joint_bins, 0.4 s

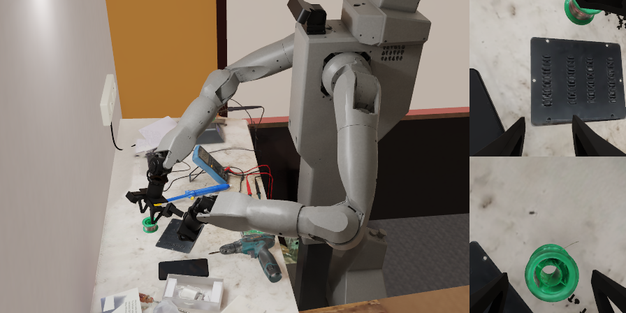R joints -64 -11 92 61 -101 -45 -32, 685 112 63, 30 18 -94, 50 -86 0, 74. L joints 17 55 -39 -100 70 49 -4, 557 249 90, 37 -39 -84, -41 -88 22, 42. Camera 525 1582 1316, -9 -82 -56, -99 11 0

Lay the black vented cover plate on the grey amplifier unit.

126 128 130 129 124 128 126 212 138 134 114 128 138 120 124 119
